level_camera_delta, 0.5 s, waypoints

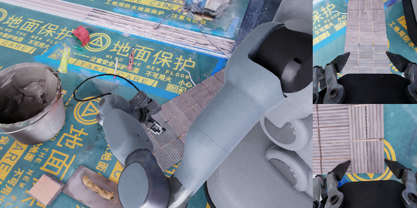R 501 1042 716, -18 95 25, 82 1 57, 100. L 6 885 507, 47 82 32, 57 0 -82, 101. Camera 1054, 0 83 56, 100 0 0

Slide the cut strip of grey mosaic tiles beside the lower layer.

R510453499503501501501 L500500500500500500500
